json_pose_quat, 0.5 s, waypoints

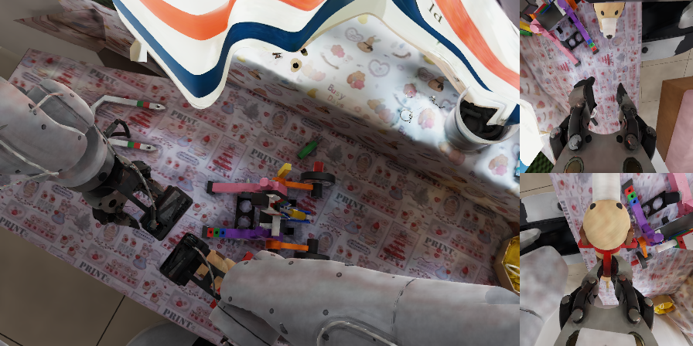R 213 85 134, 3 14 -99, 99 -13 1, 13. L 245 272 184, -6 -36 -93, -99 16 0, 36. Camera 202 52 1030, 20 11 -97, 46 -89 0
{"right": {"position": [0.213, 0.085, 0.134], "rotation": [0.044, -0.750, -0.658, -0.056], "gripper": 0.013}, "left": {"position": [0.245, 0.272, 0.184], "rotation": [0.140, 0.638, -0.748, 0.121], "gripper": 0.036}}

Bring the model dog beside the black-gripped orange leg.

{"right": {"position": [0.212, 0.087, 0.128], "rotation": [0.047, -0.751, -0.657, -0.057], "gripper": 0.000}, "left": {"rotation": [0.140, 0.637, -0.748, 0.120]}}
